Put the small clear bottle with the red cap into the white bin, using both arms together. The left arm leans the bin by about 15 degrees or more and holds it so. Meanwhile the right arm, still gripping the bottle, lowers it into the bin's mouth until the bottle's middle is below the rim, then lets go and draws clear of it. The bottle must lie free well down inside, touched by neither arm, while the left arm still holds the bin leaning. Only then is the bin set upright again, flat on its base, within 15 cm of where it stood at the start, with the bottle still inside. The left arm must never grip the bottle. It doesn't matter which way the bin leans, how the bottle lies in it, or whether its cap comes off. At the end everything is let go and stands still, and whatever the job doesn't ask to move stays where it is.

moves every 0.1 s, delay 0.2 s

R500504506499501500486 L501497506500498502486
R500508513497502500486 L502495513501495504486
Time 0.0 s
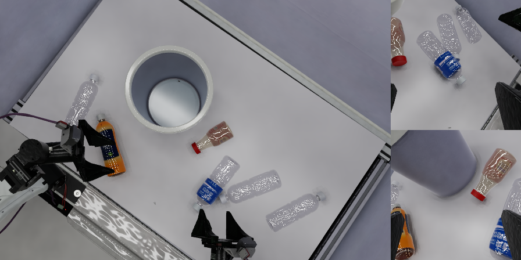C584 R516806223507509599585552489086 L447796259600503509510453412086

R501515525493506500490 L503490525502491508489
R504521535490510500500 L504482535504488510500
R508516534492512499500 L503479535506488509500
R513510535492516498500 L502482539507486511500
R516500536494519497500 L502485542507484513500
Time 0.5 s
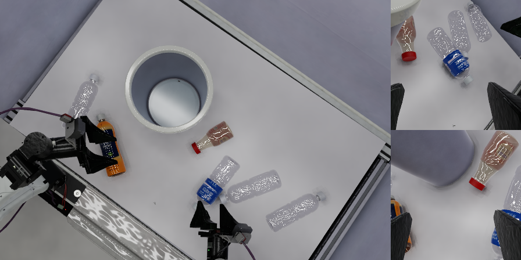C584 R513815229506522597583553483073 L449795265598512516520452414073

R513487530499516497500 L500486534507487510500
R512487531498517497500 L501487538507485511500
R513493530495518497500 L500490540507484513500
R509486525498515498500 L499488532506487510500
R508493526495515498500 L500483535508487510500
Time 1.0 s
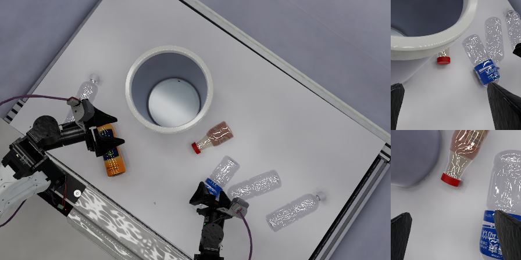C584 R515827240520540589580546462073 L451793279591527531540458419073

R509501523491517499500 L501489539508485512500
R507507529488519499500 L503489545508483515500
R506512531485520499500 L505488548509482515500
R507517529484520499500 L505493549508481516500
R507518527484521499500 L503495549508481517500
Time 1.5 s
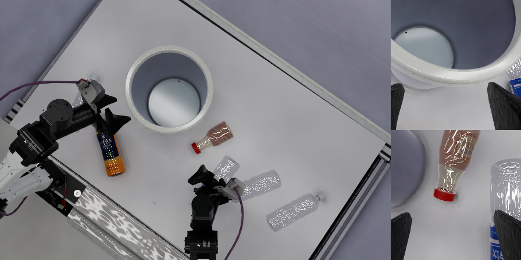C584 R515831252532552579574538444073 L454792294578540548561469427073

R507520526485520499500 L503496546508481516500
R505521523486518499500 L502496542508483515500
R505518518488516498500 L500495534508486512500
R504513513492512497500 L499493527507489509500
R504508510495509497500 L498491521507491507500
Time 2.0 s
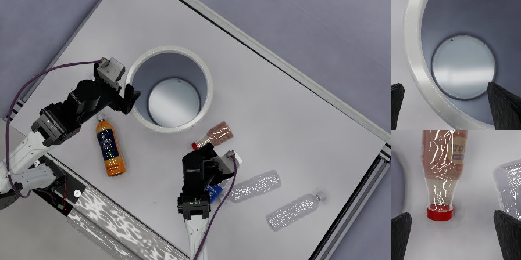C584 R515843264544568558561524425073 L458796311557552564579487440073

R503504509498507497500 L499489516506493505500
R503501510499506497500 L501488513506495504500
R503499510500505496500 L501488511505496503500
R502498509500504496500 L501489510505497502500
R502495506501503496500 L501488507505498501500
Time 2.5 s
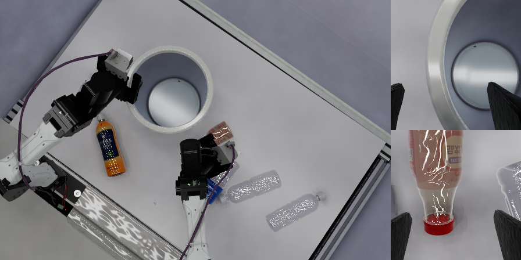C584 R516850268548573549555518419073 L458798318545555571586496449073

R502494507501503496500 L501488506504498501500
R503494507502503496500 L502487507504498501500
R503496509502503496500 L503488508504498502500
R502496508502502496500 L503489506504499501500
R502493508502502496500 L502489504504499501500
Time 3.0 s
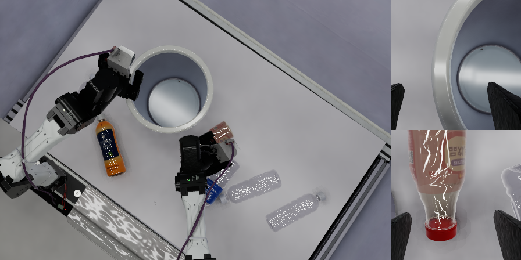C584 R515852270549574547554517418073 L458798320541555573587499452073

R502490508503502496500 L501488502504500500500
R502488508504502496500 L501487502504500500500
R502488508504502496500 L501487502504500499500
R502488508503502496500 L502487502504501499500
R502488507504502496500 L502487501504501499500
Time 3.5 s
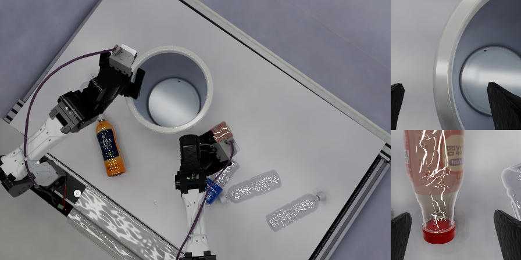C584 R515854270549574546554516417073 L458798321539556573588501453073

R502488507504502496500 L502487501504501499500
R503489507503502496500 L502487501504501499500
R502489507503502496500 L502487501504501499500
R503489507503502496500 L502487502504501499500
R503488507503502496500 L502487502503500499500
R503488507503502496500 L501489502503500499500
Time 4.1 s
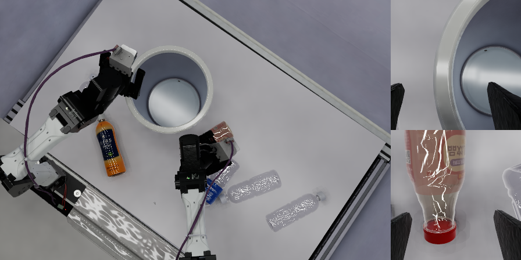C584 R515854270549574546554516417073 L458798321539556574588502452073

R502489507503502496500 L501492502
R503489506503502496500 L501496501
R503489506503502496500 L501496501
R503489506503502496500 L501497501
R503489506503502496500 L501496501
R503489506503502496500 L501496501
R502490506503502497500 L501496501
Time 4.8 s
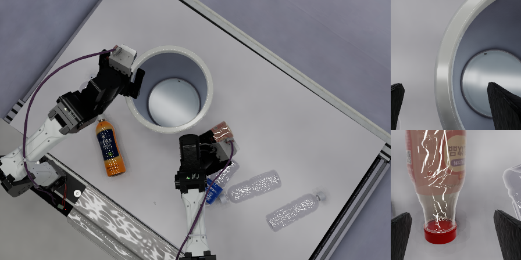C584 R515854270549574546554516417073 L458796321539554575588502452073

R501493504502502498500 L501496501
R501498501 L501496501
L501497501
hold
hold
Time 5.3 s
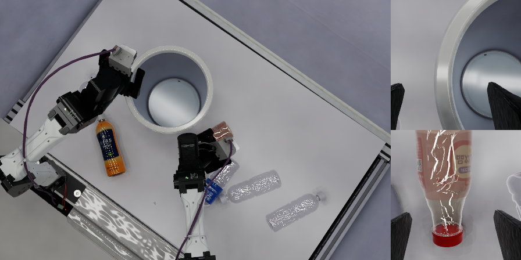C584 R516851272552571548553517417073 L458795321539553575588502452073

hold
R500505500502499498500 L501505503499500500500
R499508500504497495500 L503509506498500501500
R498516502508495492500 L504519510496500502500
R497525502510493489500 L506526514494500503500
R496526506510494490500 L506528513493500502500
R496519513511495492500 L505526512494500501500
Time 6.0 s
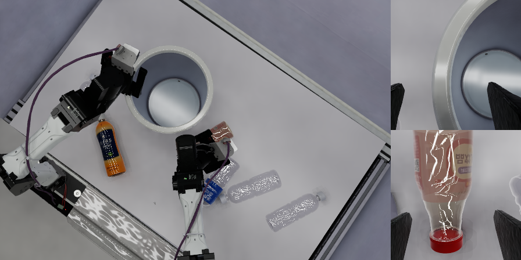C584 R515855272554568550555517418073 L459798323538555574588503452073

R497515517510497495500 L502520510495500500500
R498516512507497496500 L501514508496500499500
R499520505503498497500 L501513507497500499500
R499518502501498497500 L501513507497500499500
R499516501 L501513506497500498500
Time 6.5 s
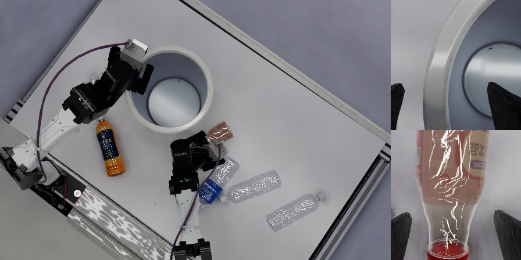C584 R513863275556559558559521422073 L461806325535561571588505452073

R499515500 L500512506497500498500
R500515498 L500513505497500499500
R500513497 L499514505497500499500
R500514496 L500515504497500500500
R500514496498498498500 L499516504496500500500
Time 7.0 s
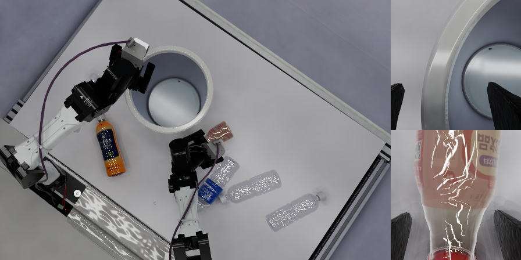C584 R513867277556558559559522423073 L462808326536562570587504452073

R500514495498498498500 L499515504497500499500
R501512494498498498500 L499513504497500499500
R501512493497498499500 L498511504
R501512492496498499460 L498509504498499499460
R501513491496498499460 L498509504498499499460
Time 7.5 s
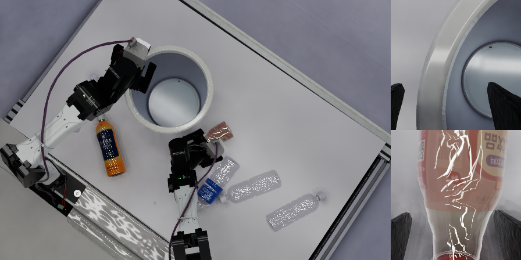C584 R512868278557556560559523423073 L462810327535563569587504451073

R501512491496498499460 L498509504498499499460
R501512491496498499460 L498509503498500499465
R501512491496498499460 L498509503498500499470
R501512491496498499460 L499509502497500499481
R501512491496498499490 L499509502498500499481
